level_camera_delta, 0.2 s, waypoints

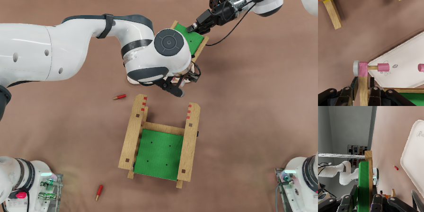R 102 805 602, -88 17 -44, 10 98 17, 26. L 72 837 436, 18 95 25, -84 1 54, 21. Camera 1034, -2 94 35, 100 2 0

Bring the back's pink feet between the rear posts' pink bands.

R499497503500500500474 L500500500500500500501
